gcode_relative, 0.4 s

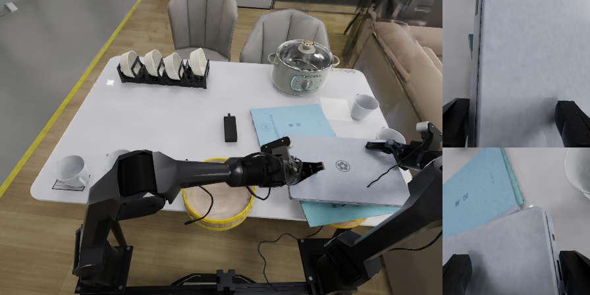R 308 -474 120, 71 35 -62, -7 -83 -55, 64. L 218 -213 120, 43 -53 -73, -3 -82 58, 61. Camera -134 1 695, 60 0 -80, 3 -100 2

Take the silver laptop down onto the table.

T1 G91 G1 X-0.1 Y0.2 Z-0.7 A-0.1 B0.3 C-0.1 S57.9
T2 G91 G1 X-0.2 Y-0.4 Z-0.4 A0.1 B-0.1 C-0.1 S54.8
